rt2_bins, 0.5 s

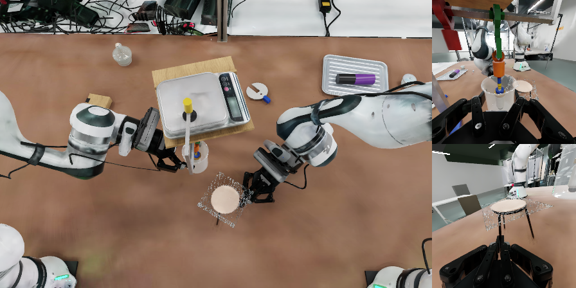R 238 -68 67, -63 68 -38, 77 63 -14, 6. L 343 75 198, -23 -94 -25, -97 23 0, 68. Camera 3 0 1023, 42 2 -91, 3 -100 -1

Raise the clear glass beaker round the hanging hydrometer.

0 147 144 128 128 128 121 255 128 128 128 128 128 128 175
